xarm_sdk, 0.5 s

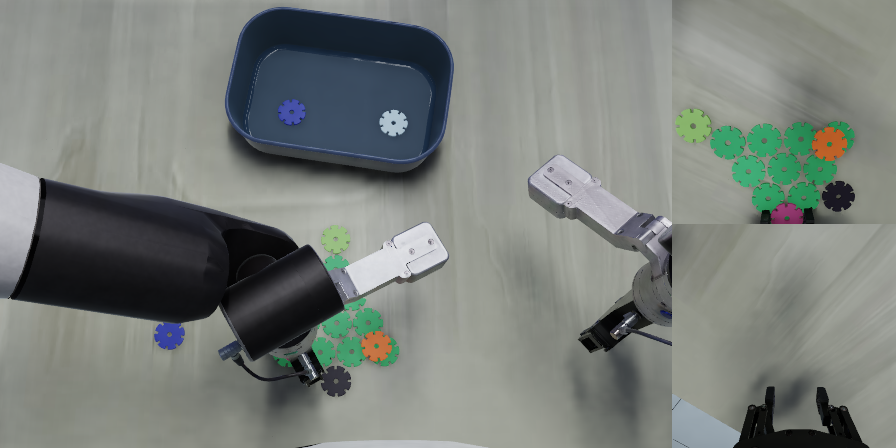R 274 -268 78, 0 0 -100, 64 -77 0, 43. L 259 50 15, 0 0 -100, -87 -49 0, 34. Camera 149 2 858, 28 0 -96, -1 -100 -1
right.set_servo_cartesian([273.9, -268.0, 77.6, -179.9, -0.1, 39.7])
right.set_gripper_position(521)
left.set_servo_cartesian([258.6, 49.7, 15.5, -179.9, -0.2, -60.5])
left.set_gripper_position(418)

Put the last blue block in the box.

right.set_servo_cartesian([273.9, -268.1, 77.5, -179.9, -0.1, 39.7])
right.set_gripper_position(522)
left.set_servo_cartesian([263.0, 89.9, 37.4, -179.9, -0.2, -60.5])
left.set_gripper_position(531)
